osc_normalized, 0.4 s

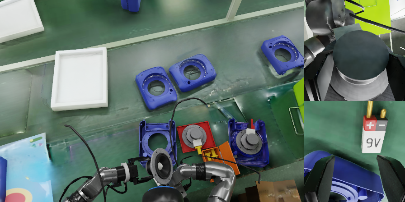R 179 -34 78, 13 8 -99, -50 87 1, 44. L 190 29 302, 18 -92 -35, 97 11 20, 52. Camera 47 34 1167, 42 -2 -91, -6 -100 0

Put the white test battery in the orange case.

[-0.029, 0.092, -0.089, 0.002, 0.004, 0.004, -0.09, 0.000, 0.000, 0.000, 0.000, 0.000, 0.000, 0.74]
